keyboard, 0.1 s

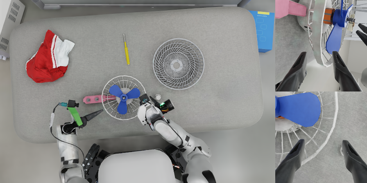R 41 1054 17, -26 79 55, 87 -6 49, 40. L -152 1091 -26, 81 37 45, 37 -93 10, 28. Camera 1167, 1 100 5, 100 -1 0

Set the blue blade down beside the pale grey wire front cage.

R> a18 r2 s1 q1
